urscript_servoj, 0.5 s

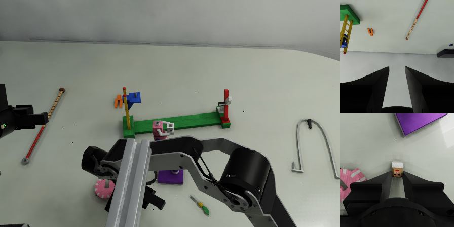R joints 68 127 86 -50 10 -87, 184 69 17, 16 -8 -98, -43 -90 0, 19. L joints 8 42 45 -38 1 0, 260 325 259, 81 10 -58, -13 99 -1, 28. Camera -122 -37 708, 66 5 -75, 8 -100 0
servoj([1.1809, 2.2111, 1.5082, -0.8669, 0.1801, -1.5218]) # right
rq_move(201) # right
servoj([0.1418, 0.7332, 0.7839, -0.6614, 0.0094, 0.0018]) # left
rq_move(174) # left

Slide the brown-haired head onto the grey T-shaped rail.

servoj([1.1759, 2.1664, 1.5250, -0.9225, 0.1738, -1.5069]) # right
rq_move(255) # right
servoj([0.1195, 0.7828, 0.7995, -0.6577, 0.0771, 0.0662]) # left
rq_move(170) # left
